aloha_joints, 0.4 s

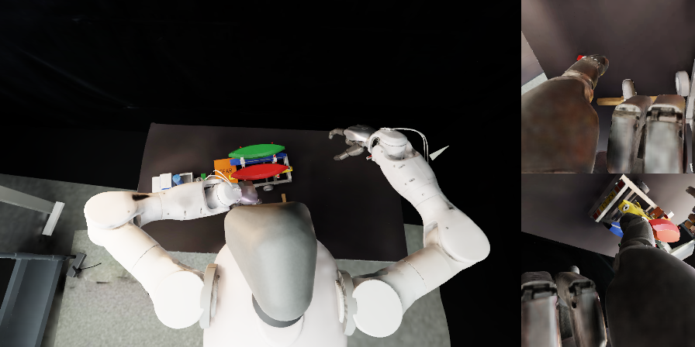R joints 100 -62 -12 84 -82 22 10, 518 -233 220, -10 39 -91, -99 -14 5, 76, tips -53 -55 196, -51 -146 200, -20 -80 98, 0 -81 92, 18 -88 81. L joints 99 -55 -31 121 -117 18 0, 303 99 101, -7 10 -99, 61 -78 -13, 29, tips -42 78 191, -40 120 197, -16 79 100, 3 80 94, 21 85 83. Camera 67 45 1156, 34 1 -94, 4 -100 0
[1.721, -0.962, -0.543, 2.115, -2.037, 0.309, 0.002, 0.31, -0.042, 0.078, 0.191, -0.040, 0.120, 0.197, -0.016, 0.079, 0.100, 0.003, 0.080, 0.094, 0.021, 0.085, 0.083, 1.748, -1.082, -0.212, 1.470, -1.435, 0.390, 0.174, 0.81, -0.053, -0.055, 0.196, -0.051, -0.146, 0.200, -0.020, -0.080, 0.098, 0.000, -0.081, 0.092, 0.018, -0.088, 0.081]

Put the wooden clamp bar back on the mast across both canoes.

[1.578, -0.594, -0.502, 1.988, -2.182, 0.258, -0.104, 0.30, -0.043, 0.077, 0.191, -0.041, 0.121, 0.197, -0.016, 0.079, 0.100, 0.003, 0.080, 0.094, 0.021, 0.085, 0.083, 1.767, -1.175, -0.226, 1.417, -1.514, 0.384, 0.276, 0.84, -0.053, -0.056, 0.196, -0.051, -0.145, 0.200, -0.020, -0.080, 0.098, 0.000, -0.081, 0.092, 0.018, -0.088, 0.081]
